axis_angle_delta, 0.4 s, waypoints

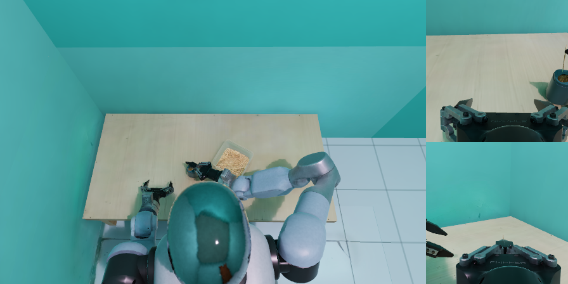R 469 86 142, 57 80 -19, 82 -58 0, 1. L 413 222 95, 79 -9 -60, -14 -99 -2, 104. Camera -42 -8 1335, 45 -3 -89, -10 -100 -2

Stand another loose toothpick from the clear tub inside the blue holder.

right position: 0.1 -0.2 -0.6; rotation: -0.02 -0.49 -0.87 0.2; gripper: 0.0
